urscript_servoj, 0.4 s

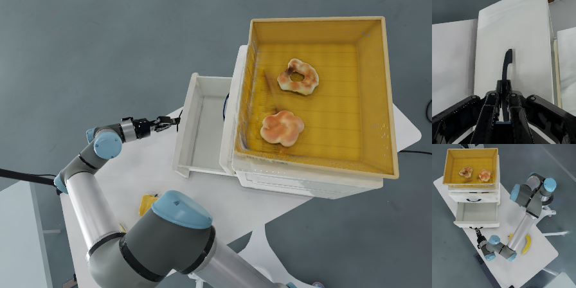R joints 140 -144 -57 -109 34 62, 711 307 100, 40 -81 -44, -5 -50 87, 9. Camera 349 -4 890, 31 18 -93, 5 -98 -17
servoj([2.4470, -2.5067, -0.9957, -1.9090, 0.5896, 1.0816])
rq_move(230)

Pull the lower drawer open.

servoj([2.4650, -2.5446, -0.9254, -1.9548, 0.5907, 1.1032])
rq_move(172)
